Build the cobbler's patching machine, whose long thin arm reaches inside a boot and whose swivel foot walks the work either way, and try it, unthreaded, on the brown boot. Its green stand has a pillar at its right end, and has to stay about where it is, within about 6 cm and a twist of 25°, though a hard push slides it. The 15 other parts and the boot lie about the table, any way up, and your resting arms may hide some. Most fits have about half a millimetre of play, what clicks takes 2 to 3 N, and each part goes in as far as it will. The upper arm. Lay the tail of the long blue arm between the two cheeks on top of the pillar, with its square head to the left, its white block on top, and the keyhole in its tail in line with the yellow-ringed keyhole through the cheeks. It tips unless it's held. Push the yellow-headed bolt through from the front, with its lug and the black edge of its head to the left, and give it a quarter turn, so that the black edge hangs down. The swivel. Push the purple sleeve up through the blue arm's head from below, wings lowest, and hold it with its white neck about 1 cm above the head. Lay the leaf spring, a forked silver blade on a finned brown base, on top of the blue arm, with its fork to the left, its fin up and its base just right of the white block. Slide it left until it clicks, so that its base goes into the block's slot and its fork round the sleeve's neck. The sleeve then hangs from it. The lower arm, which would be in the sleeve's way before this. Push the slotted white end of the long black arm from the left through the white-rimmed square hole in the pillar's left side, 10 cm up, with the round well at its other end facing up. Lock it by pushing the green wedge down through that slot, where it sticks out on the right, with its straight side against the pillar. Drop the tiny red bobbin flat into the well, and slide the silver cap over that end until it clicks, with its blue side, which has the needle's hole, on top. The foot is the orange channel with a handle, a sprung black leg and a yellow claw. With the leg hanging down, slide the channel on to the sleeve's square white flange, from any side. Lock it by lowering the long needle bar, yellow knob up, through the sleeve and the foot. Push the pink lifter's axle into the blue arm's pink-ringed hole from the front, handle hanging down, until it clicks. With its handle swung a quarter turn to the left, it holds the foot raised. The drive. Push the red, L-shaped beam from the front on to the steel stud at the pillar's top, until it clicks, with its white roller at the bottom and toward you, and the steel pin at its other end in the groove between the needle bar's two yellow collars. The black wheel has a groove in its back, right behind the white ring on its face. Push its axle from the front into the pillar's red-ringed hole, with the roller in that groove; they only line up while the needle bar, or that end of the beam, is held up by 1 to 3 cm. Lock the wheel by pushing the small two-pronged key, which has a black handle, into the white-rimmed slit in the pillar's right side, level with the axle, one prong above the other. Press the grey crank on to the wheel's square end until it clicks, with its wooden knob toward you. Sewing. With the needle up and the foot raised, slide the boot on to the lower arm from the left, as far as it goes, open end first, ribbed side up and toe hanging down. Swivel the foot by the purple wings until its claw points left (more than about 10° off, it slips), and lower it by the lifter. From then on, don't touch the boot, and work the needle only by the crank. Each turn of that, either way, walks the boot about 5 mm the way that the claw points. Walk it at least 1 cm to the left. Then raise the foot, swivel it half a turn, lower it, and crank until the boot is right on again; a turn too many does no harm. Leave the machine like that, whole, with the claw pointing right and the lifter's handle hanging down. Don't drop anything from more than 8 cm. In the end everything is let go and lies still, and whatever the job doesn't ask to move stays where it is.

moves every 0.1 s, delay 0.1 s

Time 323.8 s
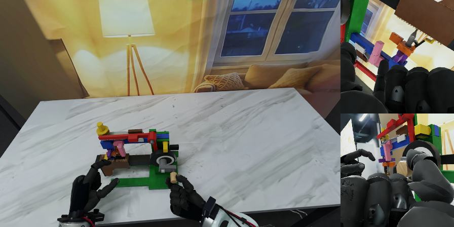C544 R500639321473453584590457505015e582615224 L452636325585497553451462578045e416610209

R475520499
R470508499
R468499499
R472487498
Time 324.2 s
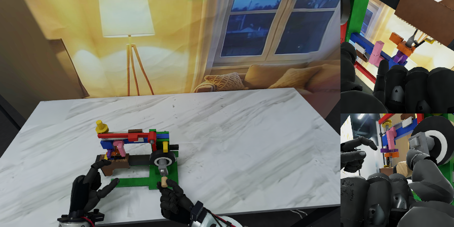C544 R490645321473455585589456505015e575617226 L452636325585497553451462578045e416610209

R476478498
R486470498
R494466499
R508468500
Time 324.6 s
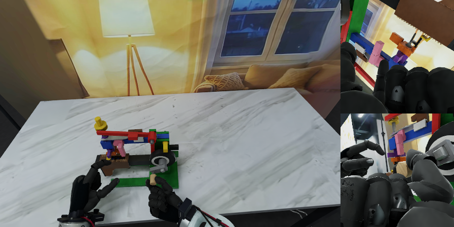C544 R483636321472455585589456506015e574617224 L452636325585497553451462578045e416610209

R518473500
R526485500e512494489
R529494500e513493490
R529506500
